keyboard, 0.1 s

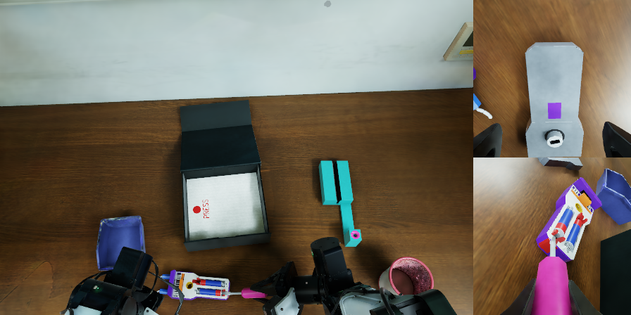R 33 891 142, -89 45 4, -29 -64 71, 21. L -214 879 86, 0 100 -1, -44 -1 -90, 66. Camera 941, -1 88 47, 100 1 0

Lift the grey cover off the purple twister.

R> x13
